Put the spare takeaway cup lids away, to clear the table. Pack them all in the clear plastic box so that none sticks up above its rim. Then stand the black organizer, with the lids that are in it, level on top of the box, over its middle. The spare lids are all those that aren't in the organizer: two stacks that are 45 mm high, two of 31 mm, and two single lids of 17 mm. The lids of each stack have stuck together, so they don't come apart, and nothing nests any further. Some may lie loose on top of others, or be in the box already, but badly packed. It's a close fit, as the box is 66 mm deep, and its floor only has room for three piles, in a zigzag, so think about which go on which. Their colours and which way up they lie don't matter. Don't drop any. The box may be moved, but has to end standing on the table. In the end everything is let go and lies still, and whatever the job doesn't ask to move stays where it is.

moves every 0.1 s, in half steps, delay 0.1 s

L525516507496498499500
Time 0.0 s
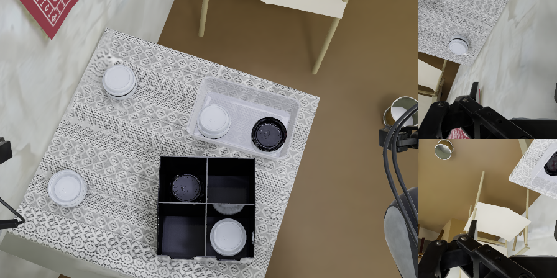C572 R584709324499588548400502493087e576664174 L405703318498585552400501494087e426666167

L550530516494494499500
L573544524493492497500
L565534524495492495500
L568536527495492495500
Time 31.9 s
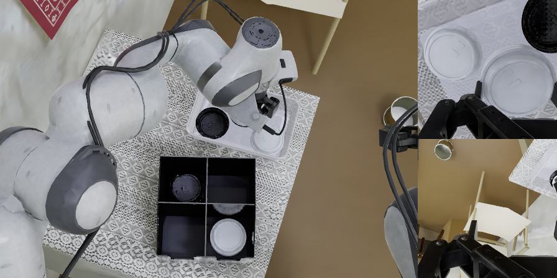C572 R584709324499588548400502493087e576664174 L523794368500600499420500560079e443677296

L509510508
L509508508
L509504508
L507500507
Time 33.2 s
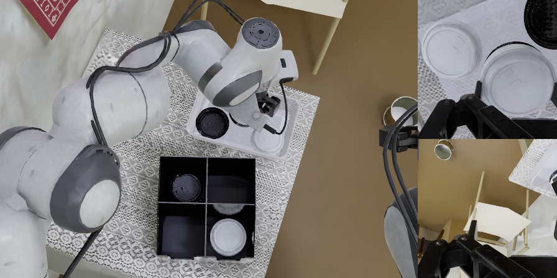C572 R584709324499588548400502493087e576664174 L524795369501600500420500560082e444678297

hold
hold
L496500497
L496500497
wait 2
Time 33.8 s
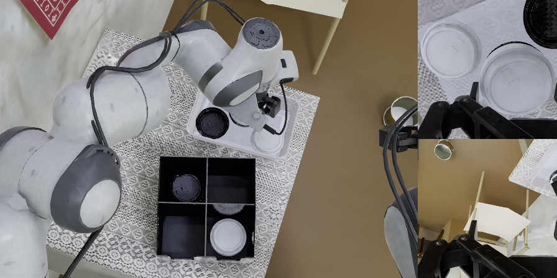C572 R584709324499588548400502493087e576664174 L524795369500600500420500561087e444678297

hold
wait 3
L498468500
L498438502
L476416508
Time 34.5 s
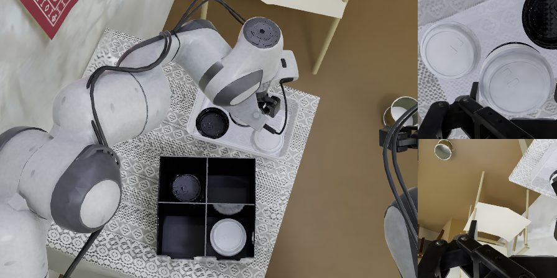C572 R584709324499588548400502493087e576664174 L524794369500600500421500561087e444678296

L455400510
L428422513
L410448513
L400476510494498497500
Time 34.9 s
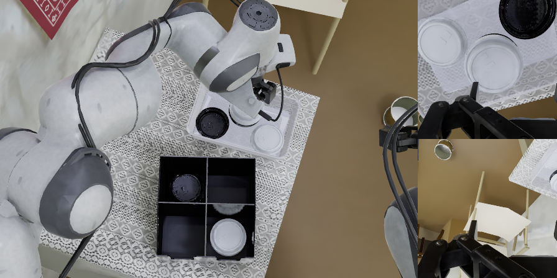C572 R584709324499588548400502493087e576664174 L519783375498600503421497561087e441673294

L428492494493498495500
L430498493495498495500
L431498497495498495500
L422496504497500495500
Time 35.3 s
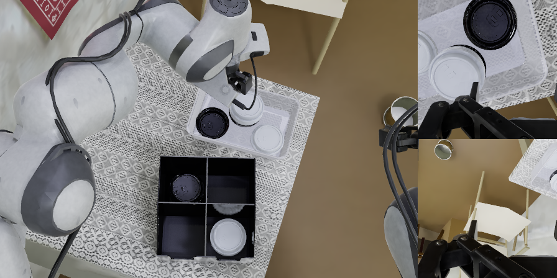C572 R584709324499588548400502493087e576664174 L506782379497600501421498561087e436671294

L439494499499498494500
L434494504499498494500
L430494505499498494500
L420496511501500494500
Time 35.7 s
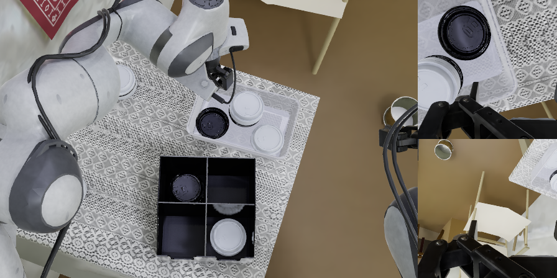C572 R584709324499588548400502493087e576664174 L496783382497600500421498561087e431670294

L440496505501498492500
L436496506501498492500
L433496508501498492500
L422496512501498494500
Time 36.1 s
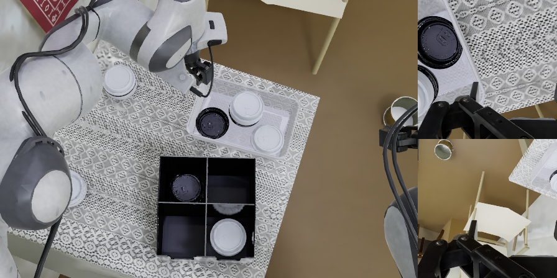C572 R584709324499588548400502493087e576664174 L485784386497600500421498561087e427670294

L440494505501498494500
L438496507501498494500
L435496508501498492500
L426496514501498492500
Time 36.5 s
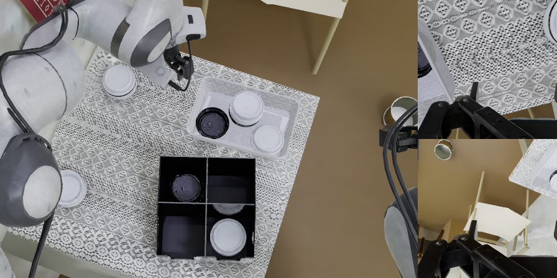C572 R584709324499588548400502493087e576664174 L474784390497600499421498562087e424670294

L444496508501498492500
L439496511501498492500
L443496512501498492500
L444496514501498492500
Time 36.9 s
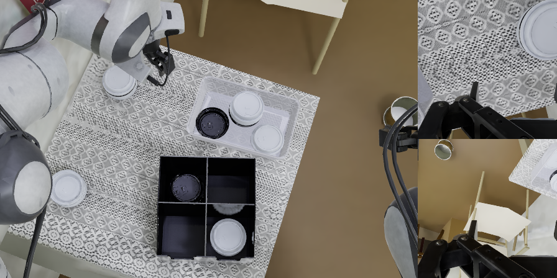C572 R584709324499588548400502493087e576664174 L463785393497600499421498562087e420670294

L448494515501498492500
L468494510501498492500
L480504508501498492500
L489512504501498492500
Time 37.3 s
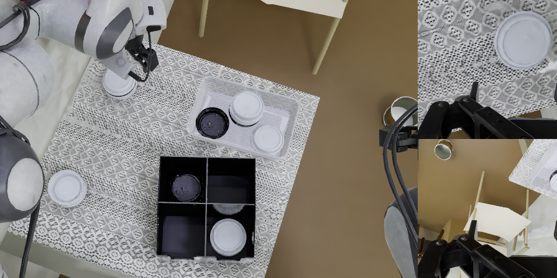C572 R584709324499588548400502493087e576664174 L454785395497600499421498562087e417670294

L493516505501498492500
L495520505501498492500
L495520505502498490500
L497520507502498490500
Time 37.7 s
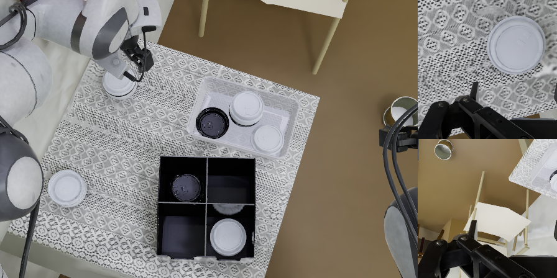C572 R584709324499588548400502493087e576664174 L451786396496600499422498562087e417670294

L497520507502498490500
L496520509502498490500
L500514508502498490500
L503510507503498493500
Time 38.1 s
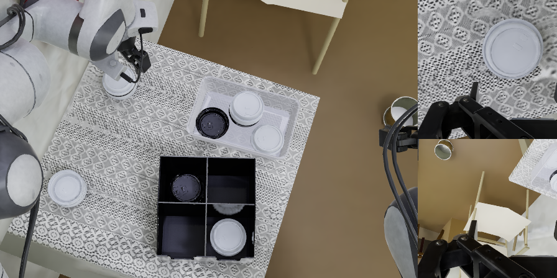C572 R584709324499588548400502493087e576664174 L450789396496600499422498562087e416671295

L507506505503496493500
L507504505503496493500
L507504503503496493500
L507504503503496493500
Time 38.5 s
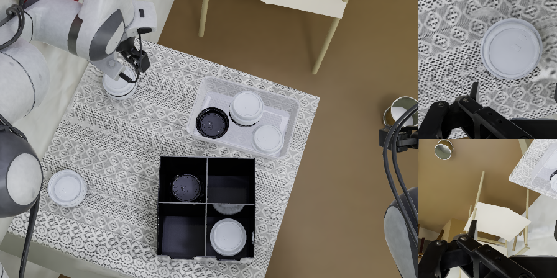C572 R584709324499588548400502493087e576664174 L449789396497600499422498562087e416672295

L506504501501498492500
L505504497
L501504494
L501502494
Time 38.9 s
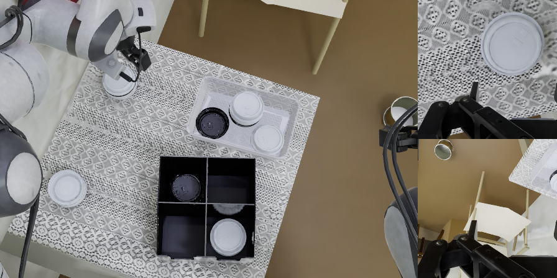C572 R584709324499588548400502493087e576664174 L450790397500600500421500561087e416672295

L501500494
L501498496
L500496498
L500496498
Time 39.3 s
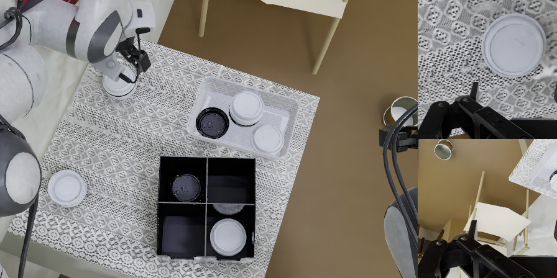C572 R584709324499588548400502493087e576664174 L450790397501600500421500561087e415672295

L500496498
L500496498
L500496498
L500496498
L498496498
L498496498
L498496498
L498498498
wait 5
L498516500
L498532500
L498548502
L499558506
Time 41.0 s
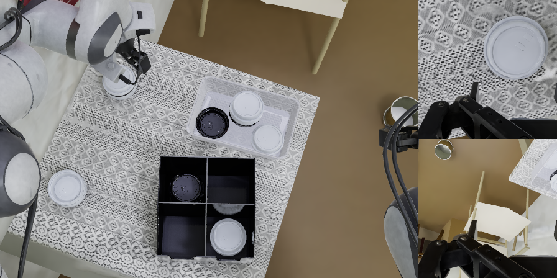C572 R584709324499588548400502493087e576664174 L450791396500600499421501562087e415672295

L497562506
L493560503
L488546498
L487532495
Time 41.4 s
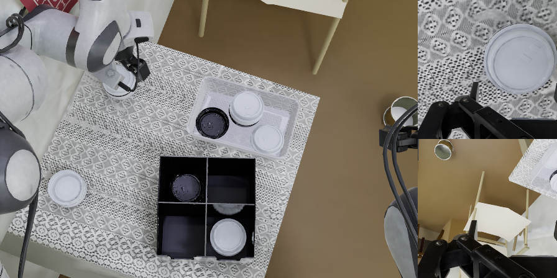C572 R584709324499588548400502493087e576664174 L449797394501600498421502561087e414674296

L485518495
L488512498
L486506497
L485504495
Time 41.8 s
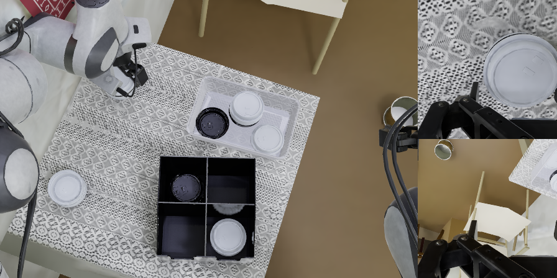C572 R584709324499588548400502493087e576664174 L448800392502600498421503561087e414674296

L485500493
L483500491
L485500491
L489500496
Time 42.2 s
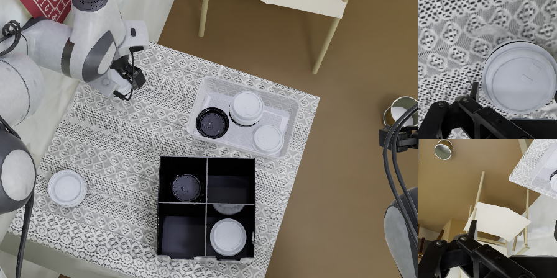C572 R584709324499588548400502493087e576664174 L446800390502600498421503561087e413673295

L492500500
L495500503
L497502506
L497502507
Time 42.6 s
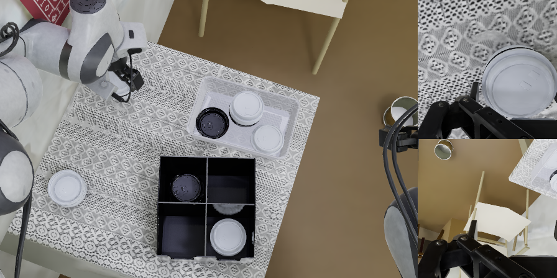C572 R584709324499588548400502493087e576664174 L445800389502600498421502561087e413672295

L497502506
L495502505
L497502504
hold
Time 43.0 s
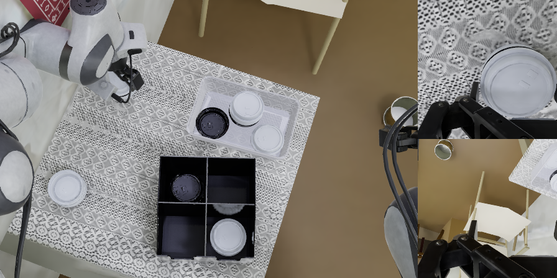C572 R584709324499588548400502493087e576664174 L445800390501600500421501562087e413672295

hold
hold
hold
hold
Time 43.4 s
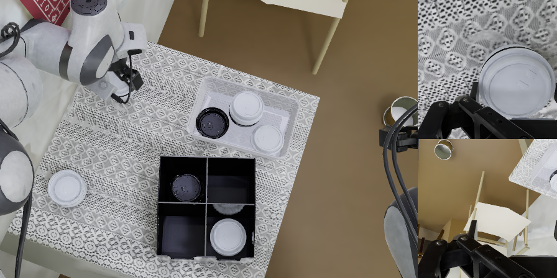C572 R584709324499588548400502493087e576664174 L445800390501600500422500562087e413672295

hold
hold
hold
L500500502500498500474
L500498502500498500474
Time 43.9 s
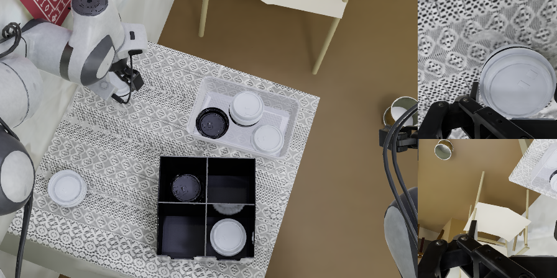C572 R584709324499588548400502493087e576664174 L445800390500600500421500562085e413672295

L500498502500498500478
L500502500500498500481
L500502500500500500481
L502502500500500500481
